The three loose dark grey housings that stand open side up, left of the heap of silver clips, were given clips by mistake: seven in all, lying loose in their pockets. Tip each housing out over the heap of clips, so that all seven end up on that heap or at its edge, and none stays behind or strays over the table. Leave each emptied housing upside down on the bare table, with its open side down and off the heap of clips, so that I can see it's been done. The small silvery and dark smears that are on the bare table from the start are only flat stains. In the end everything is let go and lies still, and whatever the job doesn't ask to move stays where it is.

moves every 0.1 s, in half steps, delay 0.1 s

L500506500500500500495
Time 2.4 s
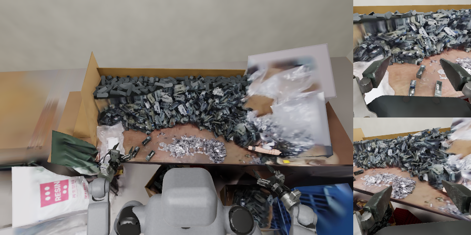C555 R617769355462527588592502539089e607731206 L422767389523526594597504476089e410777234

L499514501497502500495
L497540503494504500480e468468489
L496560507493506501482e459458489
L493594507487508501471
L491608508487510501480
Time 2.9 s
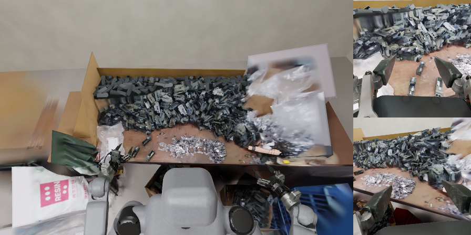C555 R617769355462527588592502539089e607731206 L422775390526529592596504472068e405773233

L490618510487510501482
L490622510486510500491
L491618508487508501495e470490526
L490616510489508502500e472494529
L493598507490506501500
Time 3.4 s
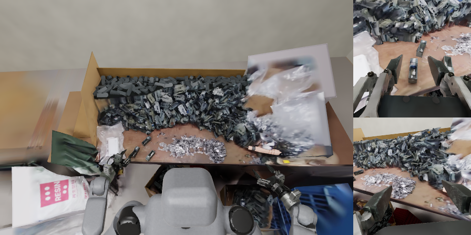C555 R617769355462527588592502539089e607731206 L421802393533538586593502463048e399771237

L494580505492504500500
L497548503
L496528501
L499512501
L500504500
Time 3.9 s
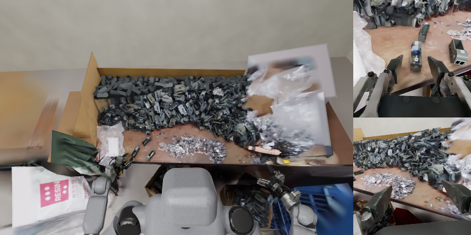C555 R617769355462527588592502539089e607731206 L420816394536542583592500461047e397772241

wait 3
L503504503
L505510506
L508522512
L509534516
L512538516500502500500
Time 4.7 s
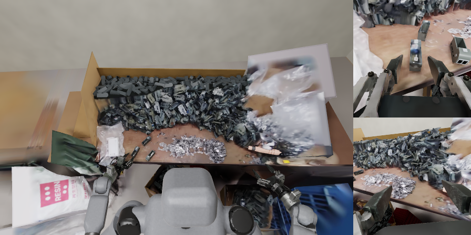C555 R617769355462527588592502539089e607731206 L421819395536542583592501460047e397773243

L511540514
L505528509
L503520503
L501508501500500500460
L500506500500500500460
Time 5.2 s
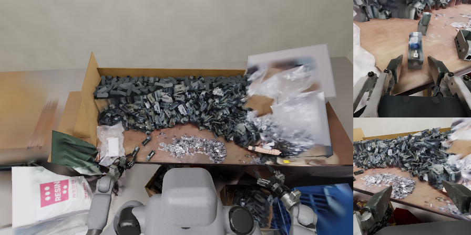C555 R617769355462527588592502539089e607731206 L423826397537542583591501459042e398775246

L499502501500500500463
L500502500500500500476
L500502500500500500476
L500502500500500500476
L501494499
L501488499
L501468499
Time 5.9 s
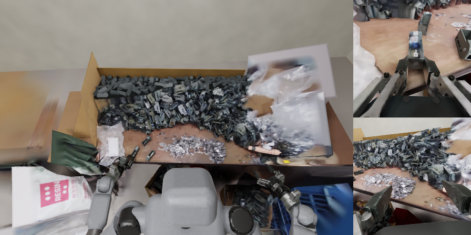C555 R617769355462527588592502539089e607731206 L423826397537542583591501459025e398775246

L500454500
L510444505
L517444506
L539456510504506504490
L555470514508510509490
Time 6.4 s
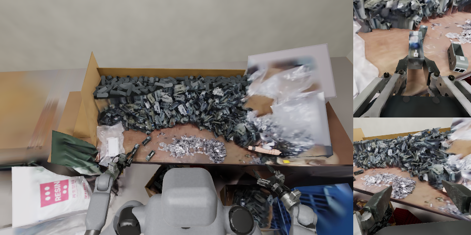C555 R617769355462527588592502539089e607731206 L425815398537542583591501459025e397774246

L583486521512516516490
L601492526515520522490
L628494531520528527490
L642494537526532533490
L656494540529534539490
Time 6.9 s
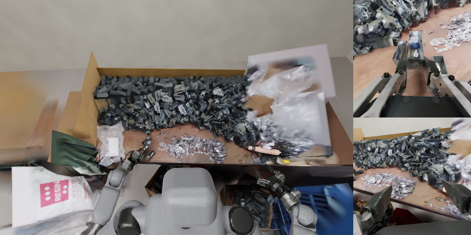C555 R617769355462527588592502539089e607731206 L447813405542539582580526446025e395777256

L662494540533536543490
L664492540535538544490
L663496539534538542490
L660498542537536542490
L660498542537534542490
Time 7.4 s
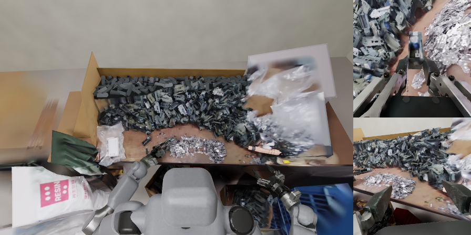C555 R617769355462527588592502539089e607731206 L486812415552534578542569442025e399785279

L650502537536532541490
L640500535534532539490
L619504530530526535490
L602502527527522529490
L579506519521518522490
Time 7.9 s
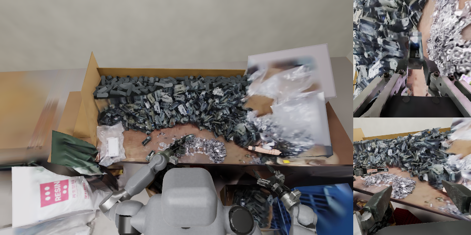C555 R617769355462527588592502539089e607731206 L520811424561530573500592462025e411790303

L557506517515512516490
L532504511510508510490
L521502505505504506490
L507500504
L506500500
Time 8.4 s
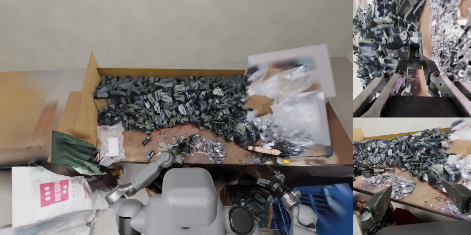C555 R617769355462527588592502539089e607731206 L531812427564530571487595472025e416789311

hold
hold
L504504502510506513490
L506506503522512526490
L506506500533518538490
L506508497540520545490
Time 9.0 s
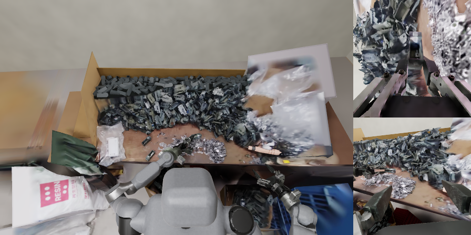C555 R617769355462527588592502539089e607731206 L532812427564530571473595484025e415788314

L510504496536518541490
L509500495530516535490
L507498496526514530490
L504498496523512528490
L507494493523512525490
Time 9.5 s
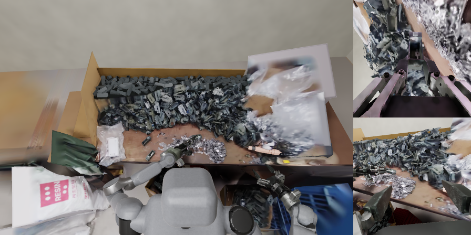C555 R617769355462527588592502539089e607731206 L534813427564530571444581516025e412782321

L506492495522512526490
L507492493523514528490
L509490495526514528490
L507494493530516535490
L510494490536518541490
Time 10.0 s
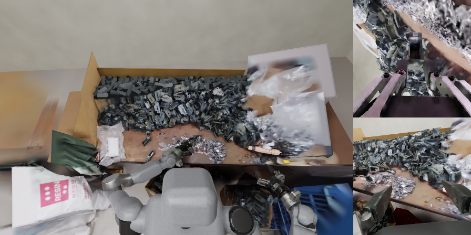C555 R617769355462527588592502539089e607731206 L535811425564530570429558540025e410777326

L510494490544522549490
L513500488548526557490
L509504489540520545490
L506504492529516533490
L502508493514508517490
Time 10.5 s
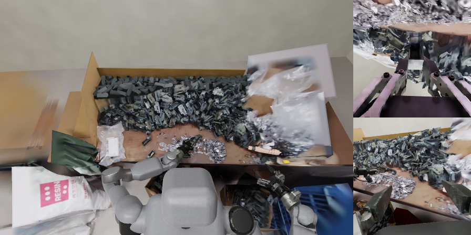C555 R617769355462527588592502539089e607731206 L538810423564531570425507566025e409770333

L499500501504502504490
hold
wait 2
L496490501
L494482500
L484462501
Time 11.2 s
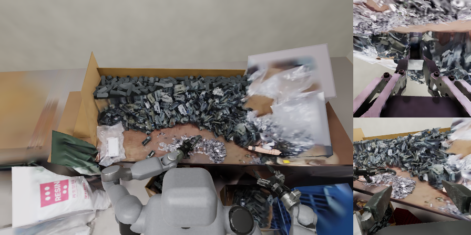C555 R617769355462527588592502539089e607731206 L538810423565531570427500568025e408768334

L476448501499500501490
L455450504498498504490
L445460503
L421482503497498503490
L405494504493498504490
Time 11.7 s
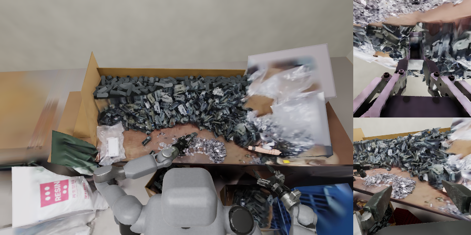C555 R617769355462527588592502539089e607731206 L527802424563534570426500567025e399762331

L385496509494496505490
L377492509494496505490
L364496507493496507490
L358494510493496507490
L354496511493496507490
